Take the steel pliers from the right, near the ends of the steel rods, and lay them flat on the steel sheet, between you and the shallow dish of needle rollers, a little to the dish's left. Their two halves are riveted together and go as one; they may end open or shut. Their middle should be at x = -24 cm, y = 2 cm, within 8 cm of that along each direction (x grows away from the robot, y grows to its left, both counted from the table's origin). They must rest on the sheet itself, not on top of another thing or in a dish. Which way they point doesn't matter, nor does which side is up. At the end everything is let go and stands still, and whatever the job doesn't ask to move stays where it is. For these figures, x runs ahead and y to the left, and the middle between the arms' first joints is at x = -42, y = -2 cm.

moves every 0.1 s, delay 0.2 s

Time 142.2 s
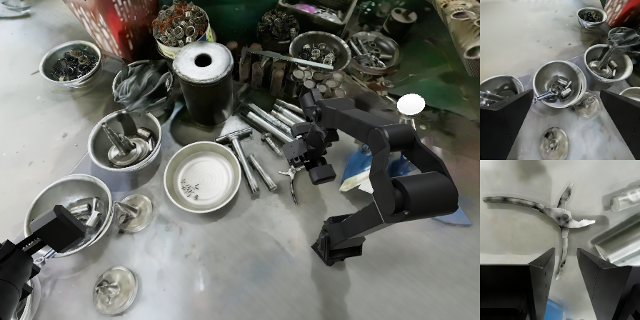C564 R548663328501600496477504597028 L408603267454568557577499564086

hold
R500501500
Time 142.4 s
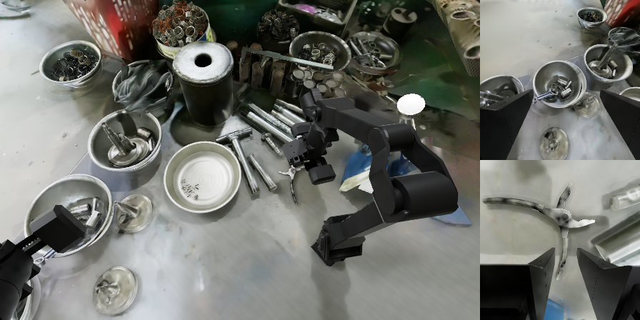C564 R548663328501600496478504597028 L408603267454568557577499564086

R501503499
R500504500
R500505500
R500505500
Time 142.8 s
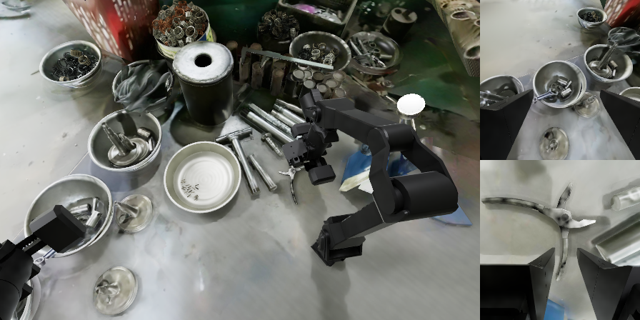C564 R548664328501600496478504597028 L408603267454568557577499564086

R500505501
R500505500500501500500
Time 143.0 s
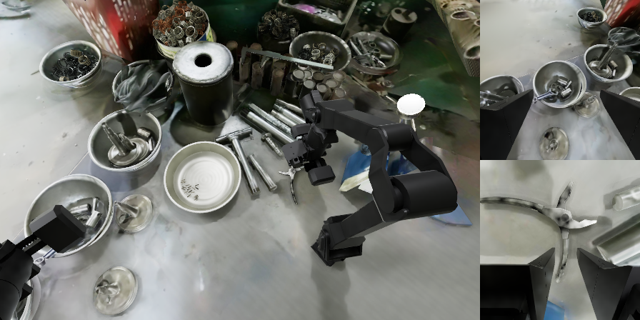C564 R548665328501600496478504597028 L408603267454568557577499564086

R500505500
R500503500
